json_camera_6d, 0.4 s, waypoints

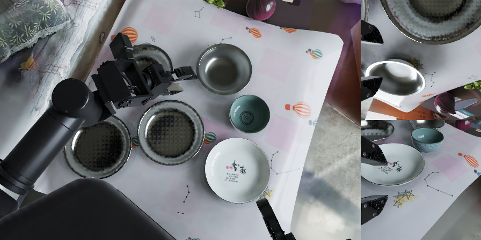R 208 220 793, -12 -46 88, 39 79 47, 24. L 18 -106 875, 63 -12 77, 64 -49 -60, 23. Camera 902, 0 -26 -97
{"right": {"position": [0.208, 0.220, 0.793], "rotation": [0.913, -0.399, -0.088, 0.392, 0.792, 0.468], "gripper": 0.024}, "left": {"position": [0.018, -0.106, 0.875], "rotation": [-0.445, -0.866, 0.230, 0.635, -0.486, -0.600], "gripper": 0.023}}

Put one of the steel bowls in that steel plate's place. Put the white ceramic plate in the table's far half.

{"right": {"position": [0.208, 0.229, 0.801], "rotation": [0.934, -0.355, -0.035, 0.328, 0.816, 0.475], "gripper": 0.023}, "left": {"position": [0.032, -0.112, 0.886], "rotation": [-0.439, -0.866, 0.240, 0.628, -0.486, -0.608], "gripper": 0.023}}
